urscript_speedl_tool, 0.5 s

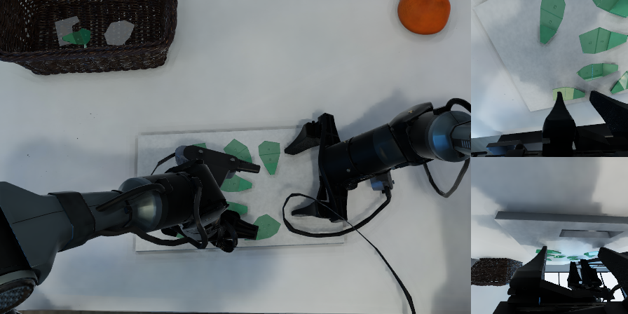R 69 825 244, -65 76 -4, 7 0 -100, 95. L -78 821 166, -5 100 1, 97 5 -23, 54. Camera 851, -3 95 32, 100 3 0

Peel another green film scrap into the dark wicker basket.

speedl(in_tool([0.000, 0.000, 0.001, 0.00, 0.01, 0.00]), a=5) # right
rq_move(13) # right
speedl(in_tool([-0.001, 0.000, 0.001, -0.01, 0.01, 0.00]), a=5) # left
rq_move(117) # left
